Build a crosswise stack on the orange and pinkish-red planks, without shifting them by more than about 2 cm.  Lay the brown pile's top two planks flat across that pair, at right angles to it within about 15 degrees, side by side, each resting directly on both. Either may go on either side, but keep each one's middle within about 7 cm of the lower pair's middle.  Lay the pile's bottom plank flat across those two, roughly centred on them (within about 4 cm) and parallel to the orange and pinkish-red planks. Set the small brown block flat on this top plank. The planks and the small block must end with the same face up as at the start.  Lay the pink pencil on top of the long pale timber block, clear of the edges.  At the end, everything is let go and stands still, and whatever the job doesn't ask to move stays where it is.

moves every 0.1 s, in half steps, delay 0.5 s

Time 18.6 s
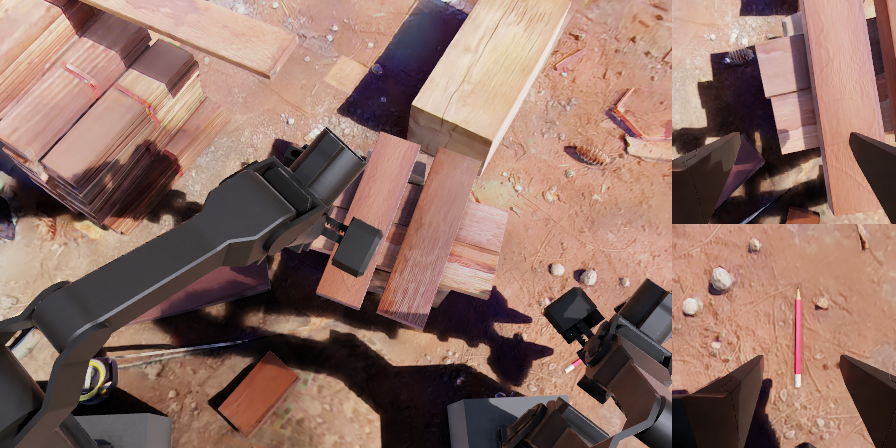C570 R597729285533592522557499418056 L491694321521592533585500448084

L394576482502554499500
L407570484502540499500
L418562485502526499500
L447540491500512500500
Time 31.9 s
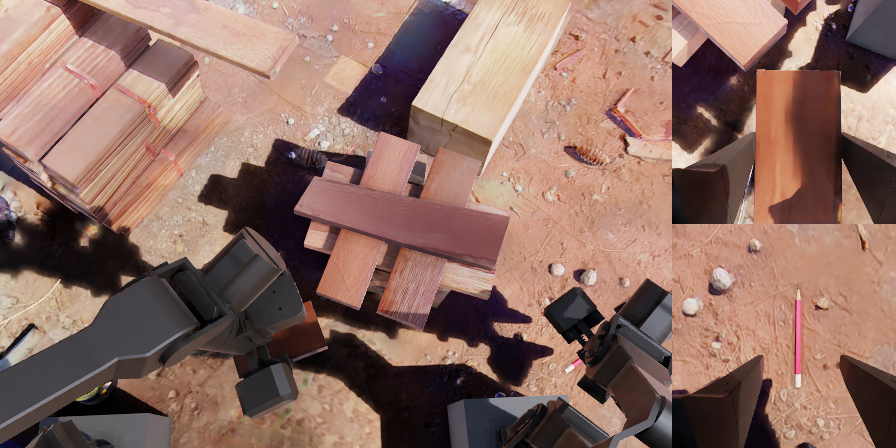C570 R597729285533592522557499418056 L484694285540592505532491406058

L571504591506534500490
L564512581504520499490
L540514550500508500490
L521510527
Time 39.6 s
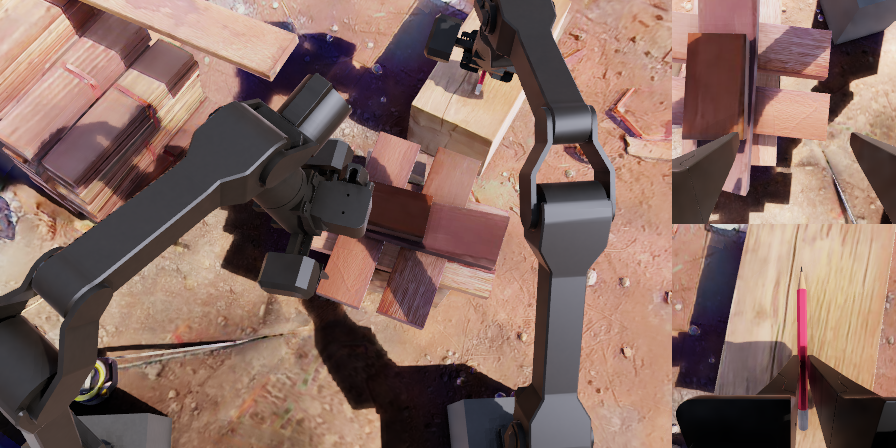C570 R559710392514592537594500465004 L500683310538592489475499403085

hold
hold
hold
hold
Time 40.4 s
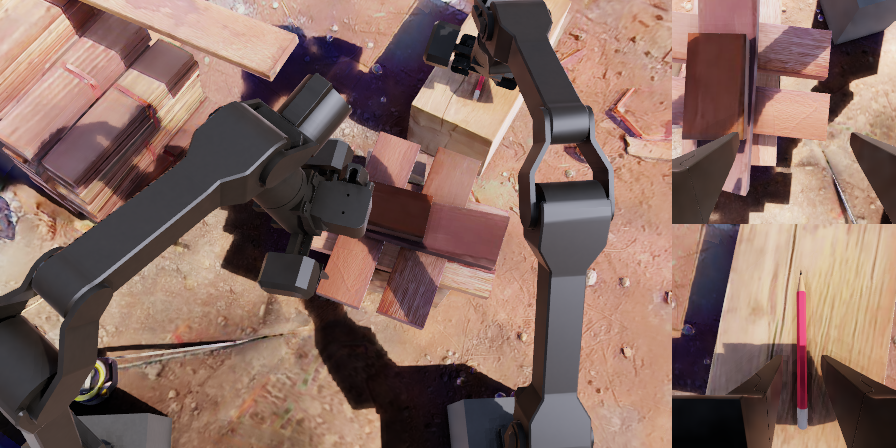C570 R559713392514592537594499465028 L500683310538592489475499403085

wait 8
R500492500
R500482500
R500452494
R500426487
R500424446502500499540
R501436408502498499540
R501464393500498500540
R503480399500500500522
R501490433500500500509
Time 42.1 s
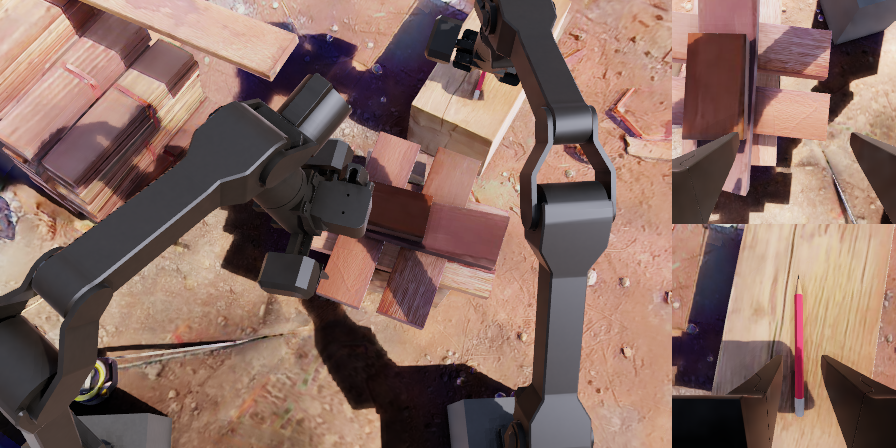C570 R559707391514592536594499465028 L500683310538592489475499403085

R499498463
R500498487
hold
hold
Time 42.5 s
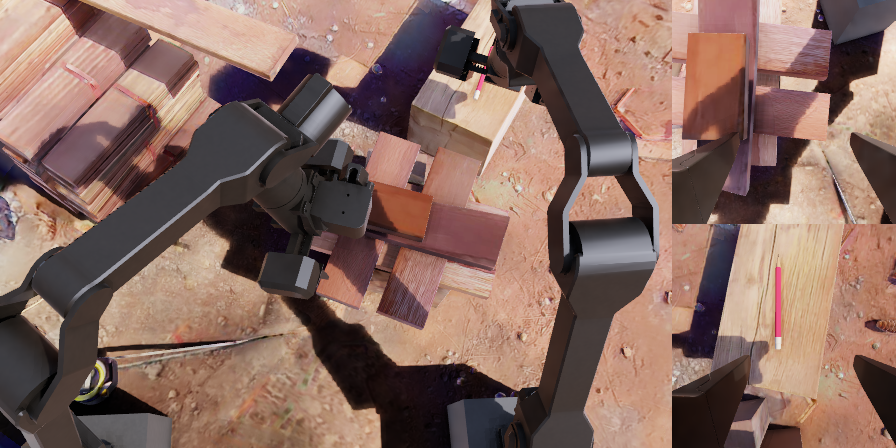C570 R559695375514592537594499466081 L500683310538592489475499403085

hold
hold
hold
hold
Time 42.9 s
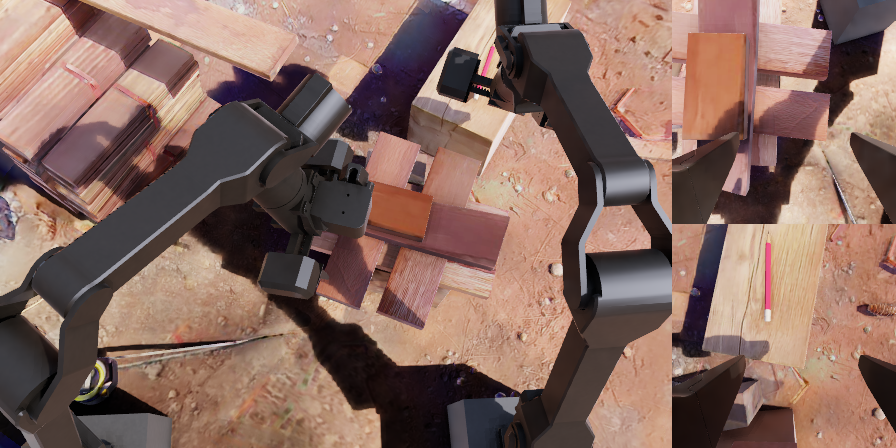C570 R559694368514592537594499466084 L500683310538592489475499403085

hold
hold
hold
hold
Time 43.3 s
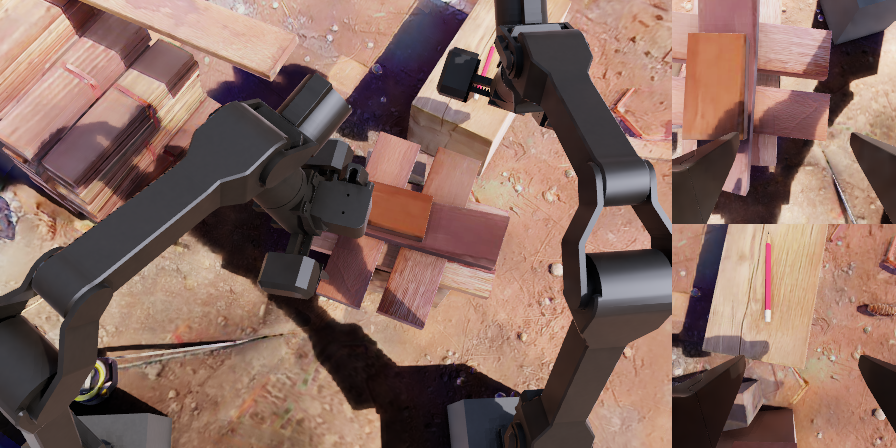C570 R559694368514592537594499466084 L500683310538592489475499403085

hold
hold
hold
hold
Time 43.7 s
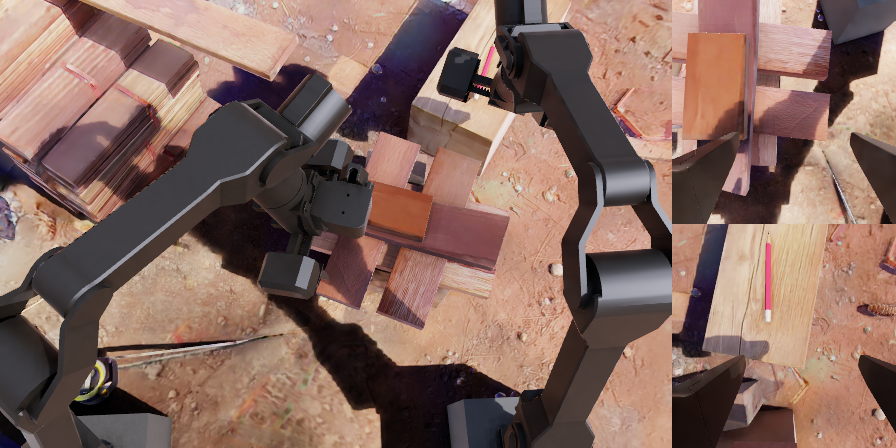C570 R559694368514592537594499466084 L500683310538592489475499403085

hold
hold
hold
hold
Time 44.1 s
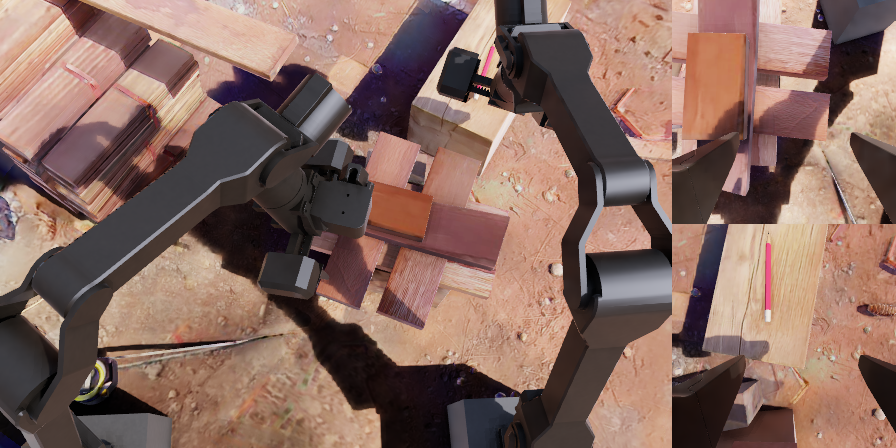C570 R559694368514592537594499466084 L500683310538592489475499403085

done
